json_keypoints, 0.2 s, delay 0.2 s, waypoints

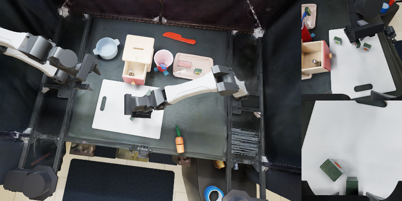R -131 23 33, -5 46 -88, 99 12 1, 51. L -57 238 210, -15 -68 -72, -98 21 0, 74. Camera -294 -23 954, 23 1 -97, 9 -100 1
{"right": {"points": [-124.7, -33.0, 139.5, -165.9, 18.3, 33.0, -95.1, 27.1, 33.7]}, "left": {"points": [-39.2, 319.6, 295.7, -102.6, 247.8, 209.6, -10.8, 228.0, 209.7]}}

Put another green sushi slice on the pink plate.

{"right": {"points": [-125.7, -31.8, 140.1, -167.1, 21.7, 34.8, -96.0, 30.3, 35.5]}, "left": {"points": [-39.2, 320.6, 295.7, -102.9, 248.5, 210.0, -10.9, 228.8, 209.8]}}
